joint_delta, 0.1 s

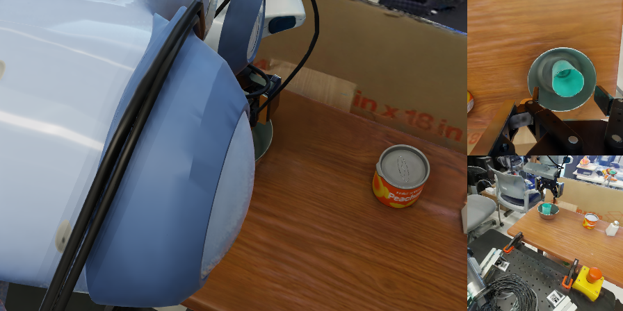R joints 10 25 4 -120 -5 146 18, 567 139 103, 1 -1 -100, 1 100 -1, 74. Camera 107 -126 900, 44 24 -86, 48 -88 0

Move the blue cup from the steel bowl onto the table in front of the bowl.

R497537503508502524493499
